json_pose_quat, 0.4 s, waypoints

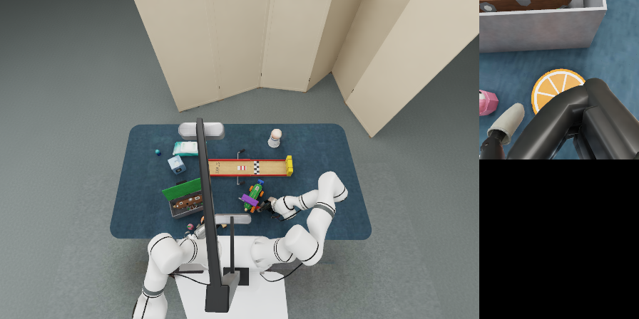R 226 -115 44, 0 91 -42, 55 -35 -76, 22, tips -17 97 116, -34 121 143, -32 80 87, -42 81 67, -56 83 55. L 155 166 37, 49 14 -86, 27 -96 0, 81, tips -1 79 136, 10 153 145, 18 80 84, 35 78 77, 50 82 63. Camera -43 -29 1260, 43 1 -90, -2 -100 -2
{"right": {"position": [0.226, -0.115, 0.044], "rotation": [0.517, -0.806, -0.244, -0.154], "gripper": 0.022, "thumb": [-0.017, 0.097, 0.116], "index": [-0.034, 0.121, 0.143], "middle": [-0.032, 0.080, 0.087], "ring": [-0.042, 0.081, 0.067], "little": [-0.056, 0.083, 0.055]}, "left": {"position": [0.155, 0.166, 0.037], "rotation": [0.037, -0.955, -0.131, -0.262], "gripper": 0.081, "thumb": [-0.001, 0.079, 0.136], "index": [0.010, 0.153, 0.145], "middle": [0.018, 0.080, 0.084], "ring": [0.035, 0.078, 0.077], "little": [0.050, 0.082, 0.063]}}

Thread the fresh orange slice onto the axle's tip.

{"right": {"rotation": [0.518, -0.805, -0.245, -0.154], "gripper": 0.004, "thumb": [-0.017, 0.096, 0.117]}, "left": {"position": [0.171, 0.169, 0.014], "rotation": [0.036, -0.955, -0.131, -0.262], "gripper": 0.086, "thumb": [-0.001, 0.080, 0.135]}}
